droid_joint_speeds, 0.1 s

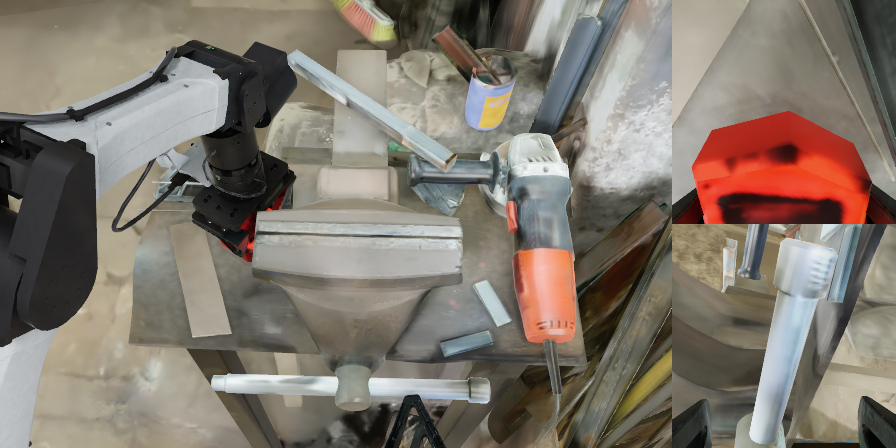R joints 80 124 19 87 70 93, 203 -54 51, 98 16 -10, -6 -27 -96, 74. L joints -17 131 106 -67 4 -84, 413 174 37, -3 -6 -100, 92 -38 -1, 69. Camera 3 -2 716, 54 9 -84, 17 -98 0

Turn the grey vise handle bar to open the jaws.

[0.00, -0.05, 0.02, -0.10, 0.03, 0.03, 0.24, 0.00, 0.00, 0.00, 0.00, 0.00, 0.00, 0.72]
